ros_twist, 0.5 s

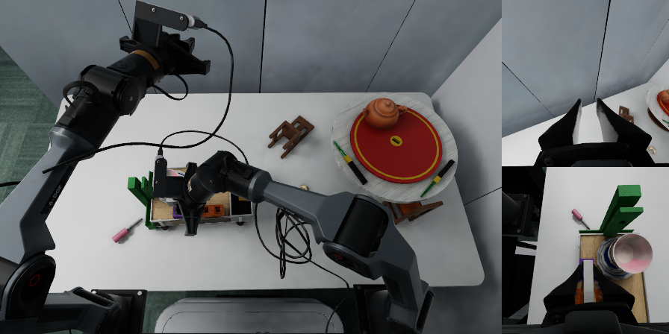R 221 167 123, -3 47 -88, 100 5 -1, 16. L 468 131 388, 85 -31 -42, -35 -94 -1, 27. Camera 2 12 837, 41 -2 -91, -1 -100 1

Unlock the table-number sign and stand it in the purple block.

right_twist: {linear: {x: 0.000, y: 0.000, z: -0.005}, angular: {x: 0.02, y: -0.01, z: 0.00}}
right_gripper: {position: 0.000}
left_twist: {linear: {x: 0.000, y: 0.000, z: 0.000}, angular: {x: 0.00, y: 0.00, z: 0.00}}
left_gripper: {position: 0.027}
